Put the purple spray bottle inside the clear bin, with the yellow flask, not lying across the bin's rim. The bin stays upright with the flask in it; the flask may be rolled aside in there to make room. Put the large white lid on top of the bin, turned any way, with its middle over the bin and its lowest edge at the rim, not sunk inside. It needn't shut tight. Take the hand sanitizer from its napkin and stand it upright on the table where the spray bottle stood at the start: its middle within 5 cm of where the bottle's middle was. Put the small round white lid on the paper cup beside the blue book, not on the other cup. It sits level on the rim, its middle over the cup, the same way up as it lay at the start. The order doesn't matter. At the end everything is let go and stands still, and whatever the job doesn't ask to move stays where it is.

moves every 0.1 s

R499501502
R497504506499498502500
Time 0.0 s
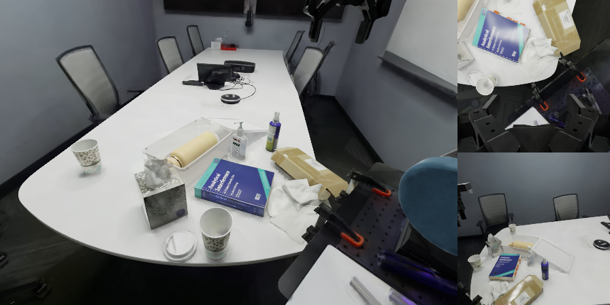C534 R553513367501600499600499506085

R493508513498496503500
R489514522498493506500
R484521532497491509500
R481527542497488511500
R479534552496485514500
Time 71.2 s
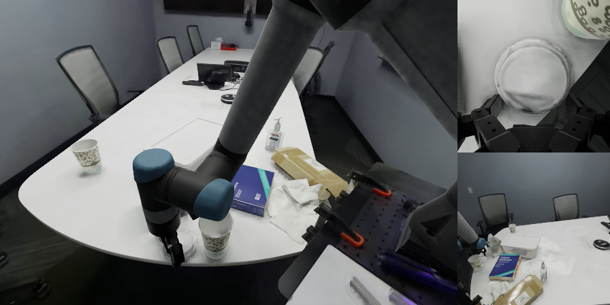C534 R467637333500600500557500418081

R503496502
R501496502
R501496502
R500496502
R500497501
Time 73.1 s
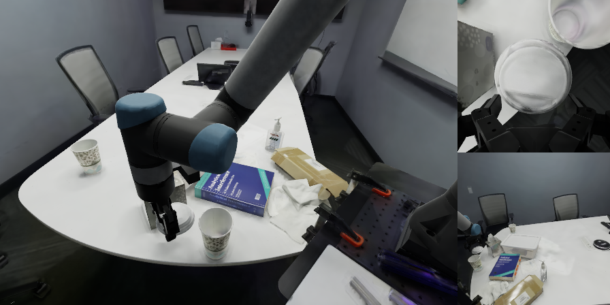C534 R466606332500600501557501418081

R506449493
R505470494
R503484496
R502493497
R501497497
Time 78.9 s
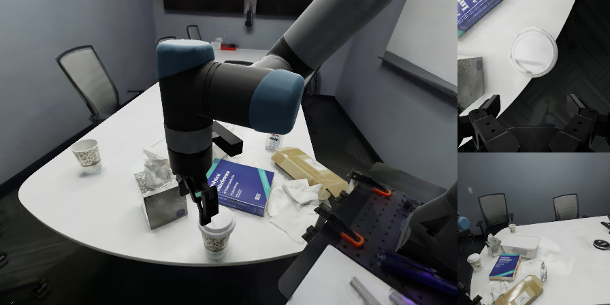C534 R486588327500600500557500418084

hold
hold
hold
hold
hold
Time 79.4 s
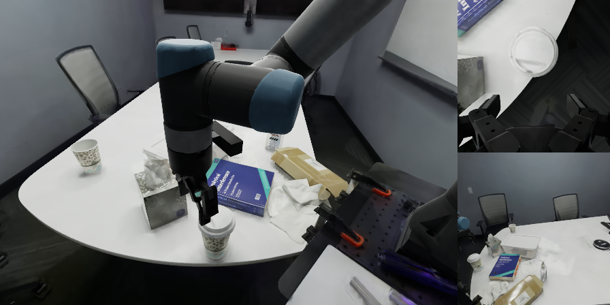C534 R485588327500600500557500418084

hold
hold
hold
hold
hold
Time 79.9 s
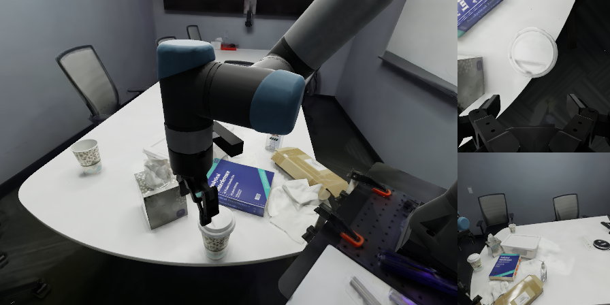C534 R486588327500600500557500418084

hold
hold
hold
hold
hold
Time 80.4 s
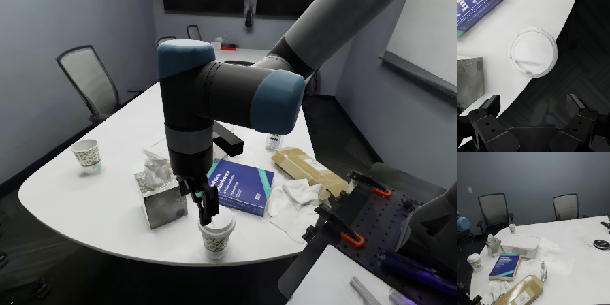C534 R486588327500600500557500418084

done
